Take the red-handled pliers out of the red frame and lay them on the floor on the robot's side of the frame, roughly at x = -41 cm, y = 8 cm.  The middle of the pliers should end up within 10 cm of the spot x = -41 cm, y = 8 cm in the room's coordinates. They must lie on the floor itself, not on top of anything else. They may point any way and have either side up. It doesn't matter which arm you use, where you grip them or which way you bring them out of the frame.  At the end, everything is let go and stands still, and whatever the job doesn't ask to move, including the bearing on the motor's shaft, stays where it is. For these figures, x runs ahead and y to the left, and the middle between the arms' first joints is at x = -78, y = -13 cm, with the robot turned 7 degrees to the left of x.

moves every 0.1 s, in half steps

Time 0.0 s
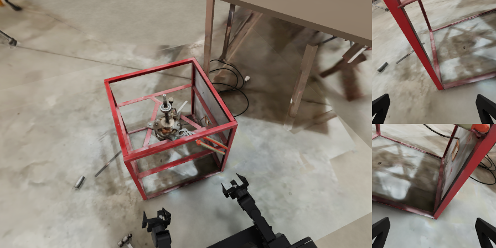C555 R563811369464535586583470547099e627807267 L457811327466535587592531524099e481806208

R497496504e503498505
R486486509498496505500e506496522
R481472520499490507500e515490546
R470452534500486509500e525482575
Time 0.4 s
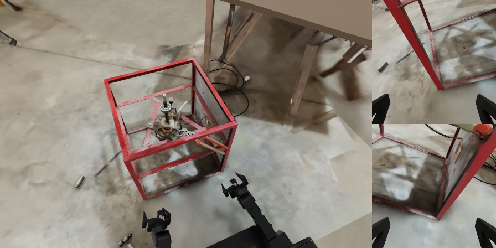C555 R561809371461537584583474550099e629805272 L457811327466535587592531524099e481806208

R467442542498484510500e530472594
R465438542497482508500e535462605
R471440541494480505500e540450610
R476444538489480501500e542438611
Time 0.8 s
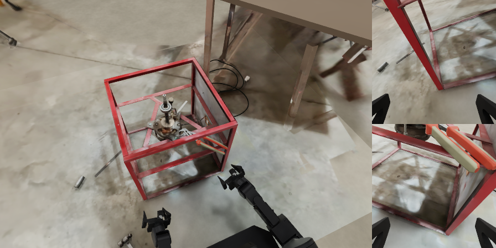C555 R555798377448539576577483561099e637797291 L457811327466535587592531524099e481806208

R486444540486482498500e544428610
R492446535485482496500e545418603
R507452532485486492500e546410591
R519460526482490491500e546408578
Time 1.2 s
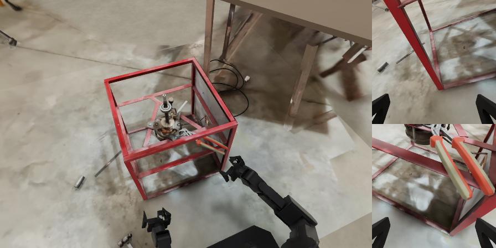C555 R554788382441549564569491572099e646782309 L457811327466535587592531524099e481806208

R527462523482492491500e544408563
R532466520481494489500e538414551
R534470519484498490500e532422538
R532474516486500494500e526436527
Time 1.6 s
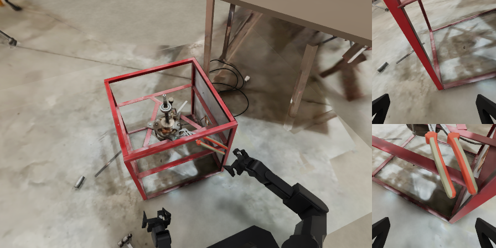C555 R560781385441561554566498575099e653766318 L457811327466535587592531524099e481806208

R527484509488500494500e519450517
R516490510494500496500e511470510
R506496508e503486507
R501498506
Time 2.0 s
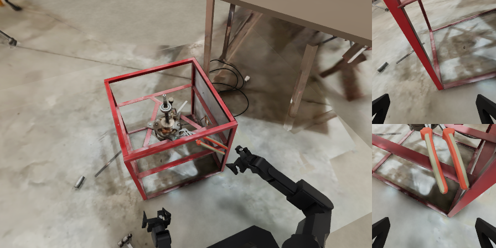C555 R563780386443564551566499575099e656761320 L457811327466535587592531524099e481806208

hold
R500498504
R500498504
R502498504
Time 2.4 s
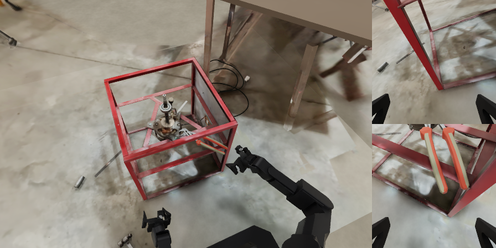C555 R563780386443564551566499575099e656760320 L457811327466535587592531524099e481806208

hold
hold
hold
hold
R487500506500500500495
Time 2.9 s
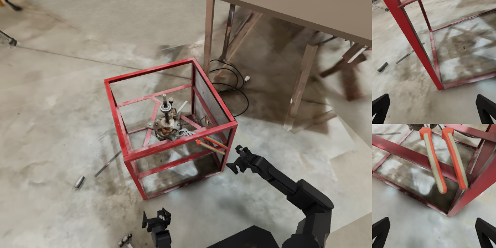C555 R563780386443565551567499575099e656760320 L457811327466535587592531524099e481806208

R480502514499500498495
R455504531497498499479
R431510540497494499482
R411514554496494497469
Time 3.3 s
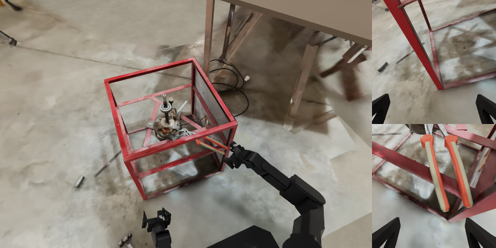C555 R554780393443566549565499576070e647761327 L457811327466535587592531524099e481806208

R408518562494496496480
R411516568495498498476
R419518566496500497489
R437520557497502499488
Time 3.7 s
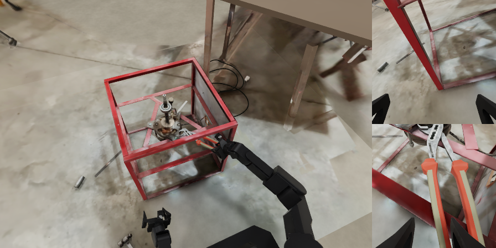C555 R538782405443568546563500578040e630760337 L457811327466535587592531524099e481806208

R447518546497502499495
R466516530497500499495
R472510520
R484506508
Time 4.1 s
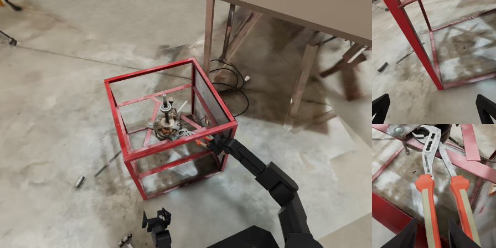C555 R533784411443568546563500577035e622759341 L457811327466535587592531524099e481806208

R487504500
R487502495
R488502494
R487500495
R487500495
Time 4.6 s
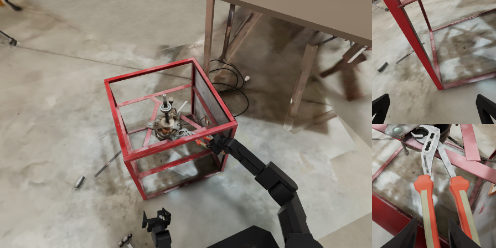C555 R533785411443569546563500577035e621759341 L457811327466535587592531524099e481806208

R489500496
R495500498
hold
hold
R486522509
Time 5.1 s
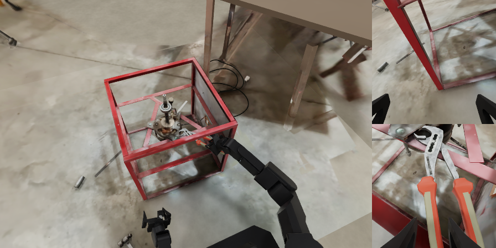C555 R531785411443568546563500578035e620759341 L457811327466535587592531524099e481806208

R473542518
R472548516
R481540516
R496520515
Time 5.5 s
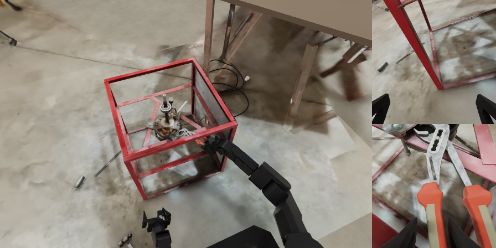C555 R526792414443568545562501578035e614760342 L457811327466535587592531524099e481806208

R501510511
R502506504499500498465
R498502501500500500465
R498498501500500500479
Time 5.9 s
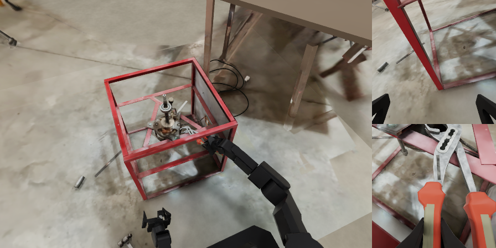C555 R526793415443569545562500578017e613759342 L457811327466535587592531524099e481806208

R499502498500500500484
R499502498500500500484
R499502498500500500484
R506498495
R514494489
R523484484
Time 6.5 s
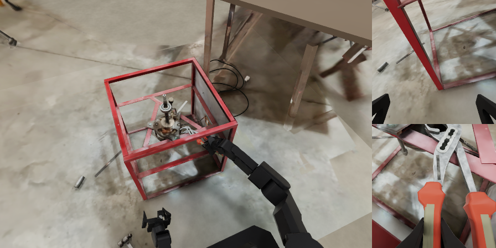C555 R527793414444569545563500578017e614760342 L457811327466535587592531524099e481806208

R528476480
R532466480
R532454483
R517458489504498505490
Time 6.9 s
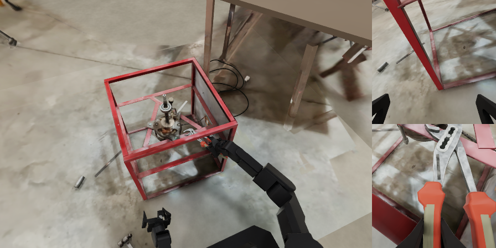C555 R532792410446571544563500578017e619760340 L457811327466535587592531524099e481806208

R504462498505498506490
R496468500505498506490
R496470500505500506490
R496470500504500505490
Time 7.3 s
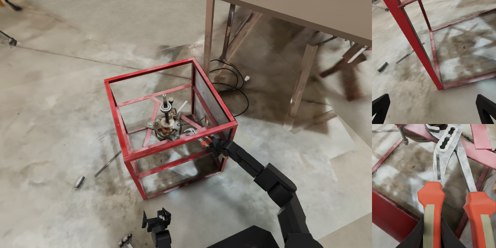C555 R533790410445571545563500578017e620760340 L457811327466535587592531524099e481806208

R497472499504498505490
R498478501
R504484505
R504488505
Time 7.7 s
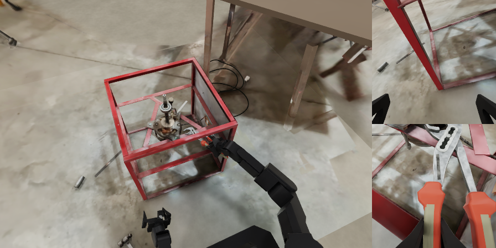C555 R532788410444570545562499578017e621760340 L457811327466535587592531524099e481806208

R502492504
R499494503
R498494501
R498494501
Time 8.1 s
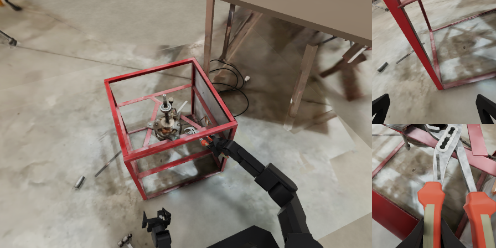C555 R533788410444569546563499578017e621760340 L457811327466535587592531524099e481806208

R498496501
hold
hold
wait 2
R507500488
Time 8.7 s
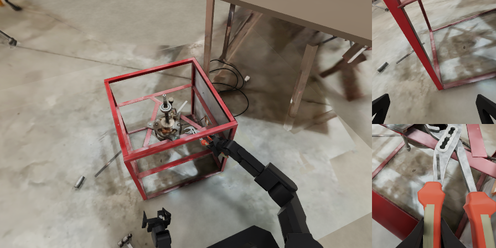C555 R532787410444569546563499578017e622760340 L457811327466535587592531524099e481806208

R512500474501498502490
R523500442503496505490
R535510416502496504490
R534516386502490504490
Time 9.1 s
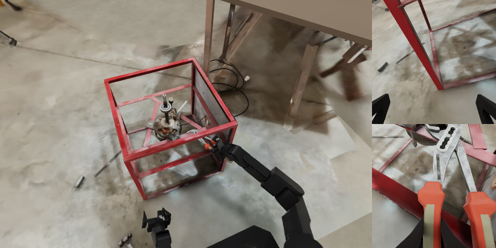C555 R538786400442567547562499578017e630763335 L457811327466535587592531524099e481806208

R524512371502488504490
R505504362502486504490
R492504359504484503490
R484510361501482502490
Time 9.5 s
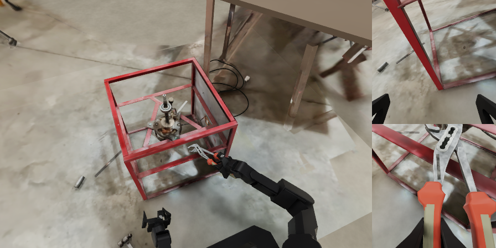C555 R539786376437565543556500583017e640769326 L457811327466535587592531524099e481806208

R486518360500480500490
R489544372499474498490
R489568376498468496490
R497600402497464493490
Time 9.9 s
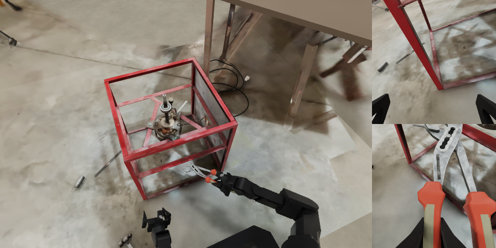C555 R536793353429563531539499592017e645772321 L457811327466535587592531524099e481806208

R498618417494458492490
R505632437492460488490
R510644453493466486490
R504646454495468485490
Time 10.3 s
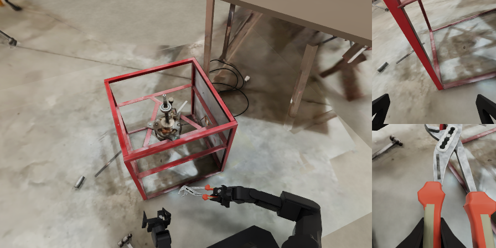C555 R534812340425565508509497600017e645773319 L457811327466535587592531524099e481806208

R491644449494470487490
R460634450492478493490
R438622450493484495490
R426614453494488496490
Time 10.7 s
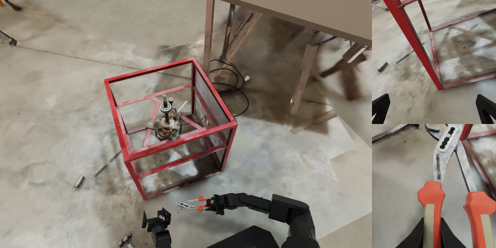C555 R526834332426568496493498600017e634780320 L457811327466535587592531524099e481806208

R425612456494490496490
R427612460496492495490
R427610460497492493490
R432606460497492493490
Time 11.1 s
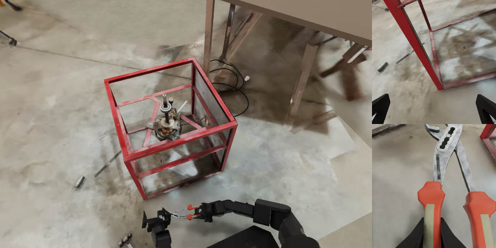C555 R511852325427567491486498599017e616788319 L457811327466535587592531524099e481806208

R434602461497492495490
R443596465497492495490
R451594468497494493490
R462588472497496493490
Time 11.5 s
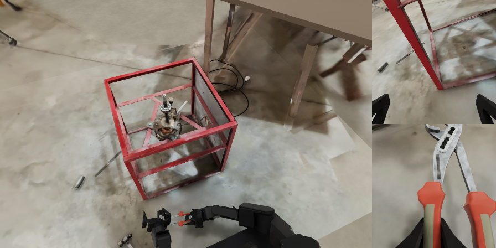C555 R499866320427567487481499598017e598792317 L457811327466535587592531524099e481806208

R468582475498498492490
R478574477498498492490
R481566478499498494490
R487556482499500494490
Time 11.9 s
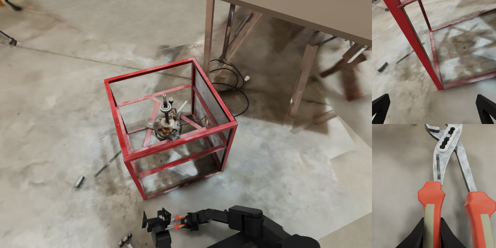C555 R493877318427567486481500598017e585792315 L457811327466535587592531524099e481806208

R489550483499500494490
R494538483
R498530486499498494490
R501520488
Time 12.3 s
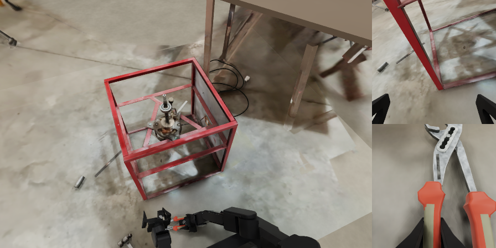C555 R492881317428568486481500598017e577792313 L457811327466535587592531524099e481806208

R501514488
R499510485
R498508483
R498510483
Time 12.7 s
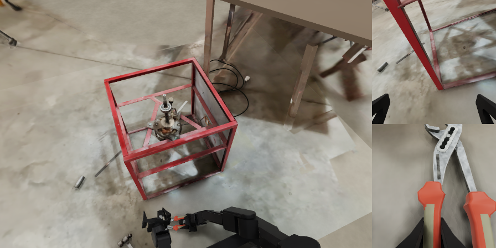C555 R492882318428568487482500598017e577792313 L457811327466535587592531524099e481806208

R498510483
R498506486
R499504489
R503504492
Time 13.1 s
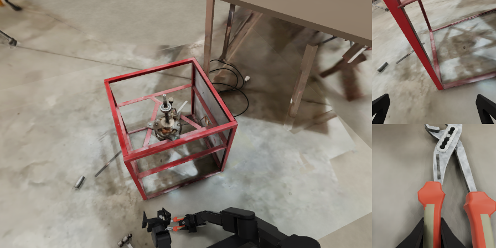C555 R492882317429569486481500598017e576791313 L457811327466535587592531524099e481806208

R503504492
R501504493
R501504493
R502502495
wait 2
